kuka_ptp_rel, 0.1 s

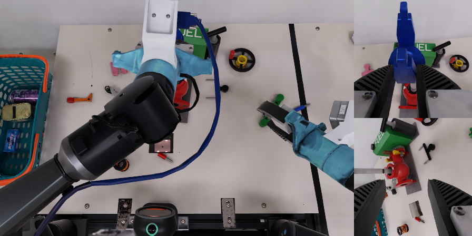R joints -22 51 -34 54 54 -6, 259 -210 198, 68 45 -59, -30 -57 -77, 53. L joints -55 99 -97 41 62 -57, 380 5 284, 77 -7 -63, -10 -100 0, 26. Camera 106 -15 709, 28 1 -96, 0 -100 -1

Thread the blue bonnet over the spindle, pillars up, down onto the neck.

R: GRIP(53.1)
L: PTP_REL {A1 -0.19, A2 -0.05, A3 0.09, A4 -0.12, A5 0.03, A6 0.22}
L: GRIP(0.0)
